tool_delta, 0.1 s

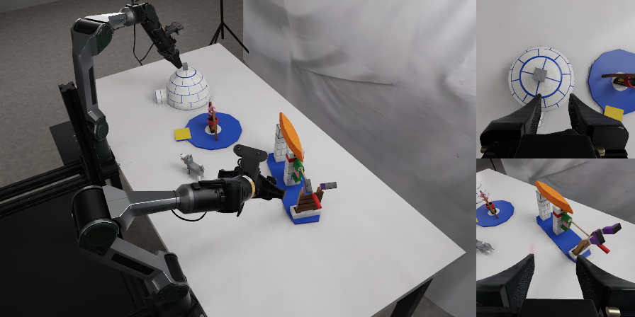R 52 768 738, 35 57 74, 91 0 -42, 54. L -228 831 1390, 40 91 10, 47 -10 -88, 36. Camera 1009, 0 69 73, 100 0 0

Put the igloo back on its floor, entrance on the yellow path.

R500500500500500500501 L513479503493525527501
